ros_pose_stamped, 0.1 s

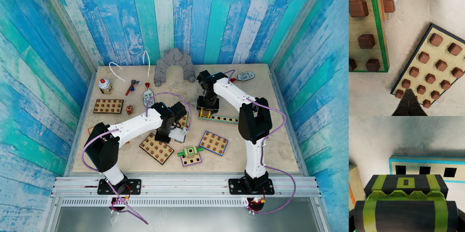R 363 -115 77, -3 8 -100, -14 -99 -8, 59. L 212 95 96, 7 7 -100, -98 21 -5, 0. Camera -152 25 943, 49 2 -87, 0 -100 -2
right_pose: {position: {x: 0.3629, y: -0.1146, z: 0.0771}, orientation: {x: -0.997, y: 0.068, z: 0.018, w: 0.041}}
right_gripper: {position: 0.0595}
left_pose: {position: {x: 0.2122, y: 0.0948, z: 0.0961}, orientation: {x: -0.629, y: 0.776, z: 0.007, w: 0.049}}
left_gripper: {position: 0.0000}

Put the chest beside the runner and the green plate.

right_pose: {position: {x: 0.3694, y: -0.1220, z: 0.0772}, orientation: {x: -0.997, y: 0.078, z: 0.005, w: 0.007}}
right_gripper: {position: 0.0185}
left_pose: {position: {x: 0.2122, y: 0.0947, z: 0.0961}, orientation: {x: -0.628, y: 0.776, z: 0.007, w: 0.050}}
